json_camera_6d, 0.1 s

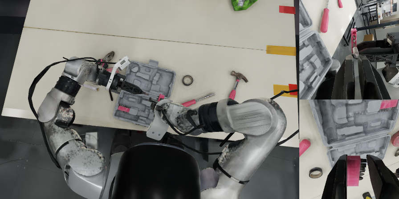R 25 22 632, -22 -8 97, -90 -36 -24, 23. L -30 -27 620, 90 34 28, 24 16 -96, 4. Camera 755, 1 -21 -98
{"right": {"position": [0.025, 0.022, 0.632], "rotation": [-0.369, 0.929, -0.007, -0.902, -0.360, -0.239], "gripper": 0.023}, "left": {"position": [-0.030, -0.027, 0.620], "rotation": [0.367, -0.928, -0.068, 0.236, 0.163, -0.958], "gripper": 0.004}}

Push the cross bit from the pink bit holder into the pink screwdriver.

{"right": {"position": [0.064, 0.036, 0.642], "rotation": [-0.417, 0.906, -0.075, -0.889, -0.424, -0.171], "gripper": 0.000}, "left": {"position": [-0.032, -0.028, 0.621], "rotation": [0.365, -0.929, -0.070, 0.248, 0.169, -0.954], "gripper": 0.000}}
